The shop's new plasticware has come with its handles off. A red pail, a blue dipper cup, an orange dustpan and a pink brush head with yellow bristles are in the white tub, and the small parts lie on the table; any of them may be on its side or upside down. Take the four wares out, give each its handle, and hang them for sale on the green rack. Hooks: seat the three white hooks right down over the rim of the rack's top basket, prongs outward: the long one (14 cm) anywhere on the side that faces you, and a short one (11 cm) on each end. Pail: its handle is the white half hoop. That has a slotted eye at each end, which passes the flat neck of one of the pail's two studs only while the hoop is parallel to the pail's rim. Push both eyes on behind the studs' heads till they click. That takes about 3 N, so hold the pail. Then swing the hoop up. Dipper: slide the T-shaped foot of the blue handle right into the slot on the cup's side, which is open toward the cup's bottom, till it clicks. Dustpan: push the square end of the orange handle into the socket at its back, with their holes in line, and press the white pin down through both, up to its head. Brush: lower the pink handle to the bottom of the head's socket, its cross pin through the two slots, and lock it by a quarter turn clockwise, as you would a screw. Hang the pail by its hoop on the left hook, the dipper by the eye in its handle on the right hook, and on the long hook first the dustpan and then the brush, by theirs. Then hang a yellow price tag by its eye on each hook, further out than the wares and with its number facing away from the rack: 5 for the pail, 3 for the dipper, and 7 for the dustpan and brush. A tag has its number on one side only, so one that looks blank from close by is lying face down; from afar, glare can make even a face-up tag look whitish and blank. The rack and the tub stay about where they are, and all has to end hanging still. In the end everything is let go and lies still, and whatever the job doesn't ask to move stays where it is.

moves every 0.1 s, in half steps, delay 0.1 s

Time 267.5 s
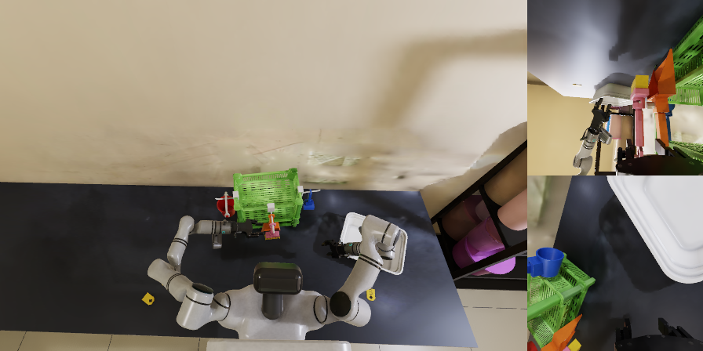C557 R577829353455586526542546421047e593710332 L495798371596525507491508599039e406769315

R714578317445586459500e532550493
R672546330457570465500e528544491
R623522359467552473500e520536492
R570508414482530484500e512522496
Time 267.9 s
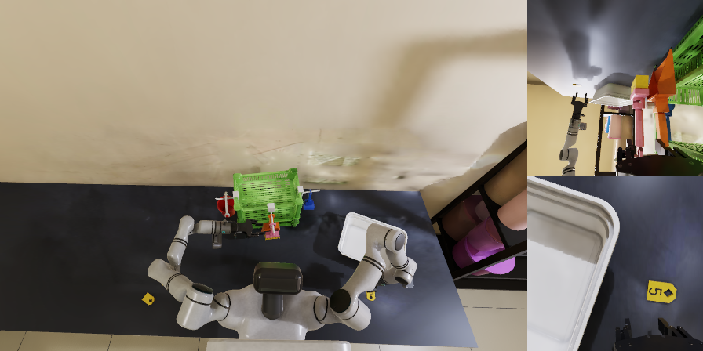C557 R618843318491599507494507400047e599719331 L495798371596525507491508599039e406769315

R523504467494512494500e504510498
R504504494
hold
hold
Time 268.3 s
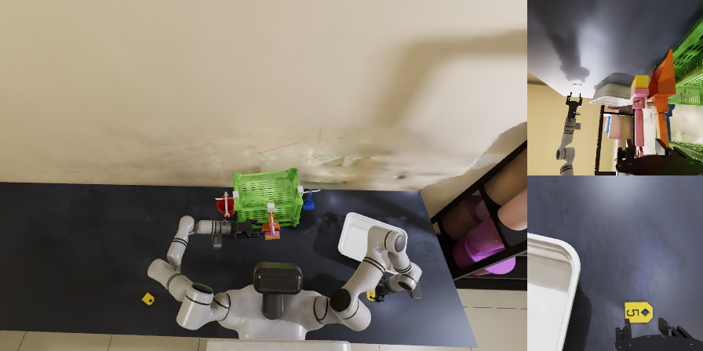C557 R624844311496600503485502401047e600721330 L495798371596525507491508599039e406769315

hold
R498514498498500500516
R498524500498500500516
R498530500496500502511
